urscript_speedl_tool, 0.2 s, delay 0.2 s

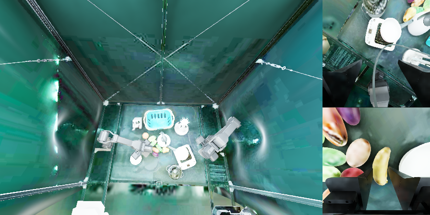R -146 1242 171, 2 100 -1, -66 1 -75, 32. L 343 1045 147, -17 98 -7, -58 -4 81, 86. Camera 1262, 2 90 44, 100 -2 0

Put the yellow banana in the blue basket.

speedl(in_tool([0.001, -0.003, -0.063, 0.02, -0.01, 0.01]), a=5) # right
rq_move(185) # right
speedl(in_tool([0.000, 0.000, 0.000, 0.00, 0.00, 0.00]), a=5) # left
rq_move(0) # left
